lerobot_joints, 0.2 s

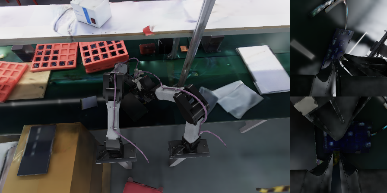R joints 35 104 57 -10 -1 -3, 325 26 18, 44 34 -83, 62 -78 1, 11. L joints -7 141 107 -70 47 20, 363 47 14, -25 -70 -67, -23 -62 75, 0. Camera -173 44 943, 49 -2 -87, -6 -100 -1
{"right_j1.pos": 35.3, "right_j2.pos": 103.5, "right_j3.pos": 57.1, "right_j4.pos": -10.0, "right_j5.pos": -1.4, "right_j6.pos": -3.3, "right_grip.pos": 12, "left_j1.pos": -6.5, "left_j2.pos": 140.9, "left_j3.pos": 106.7, "left_j4.pos": -70.3, "left_j5.pos": 46.7, "left_j6.pos": 19.9, "left_grip.pos": 0}

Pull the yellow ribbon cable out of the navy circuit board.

{"right_j1.pos": 35.1, "right_j2.pos": 100.9, "right_j3.pos": 55.2, "right_j4.pos": -12.1, "right_j5.pos": -1.8, "right_j6.pos": -3.2, "right_grip.pos": 0, "left_j1.pos": -6.5, "left_j2.pos": 141.6, "left_j3.pos": 105.3, "left_j4.pos": -69.3, "left_j5.pos": 44.3, "left_j6.pos": 20.0, "left_grip.pos": 0}
